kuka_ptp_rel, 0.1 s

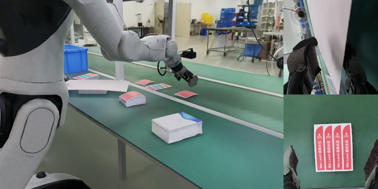R joints -43 -97 73 -48 -85 21 45, 652 -116 62, 67 -4 -74, -5 -100 1, 103. L joints 98 -15 -23 -91 146 57 -11, 187 321 41, 71 -62 -33, -25 22 -94, 34. Camera -267 -864 370, 60 73 -31, 77 -64 0

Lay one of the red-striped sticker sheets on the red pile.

R: PTP_REL {A1 1.49, A2 0.10, A3 -0.27, A4 4.79, A5 0.27, A6 -2.61, A7 -3.14}
R: GRIP(101.9)
L: PTP_REL {A1 9.03, A2 -2.16, A3 -10.72, A4 0.78, A5 -0.57, A6 0.06, A7 4.81}
L: GRIP(34.1)
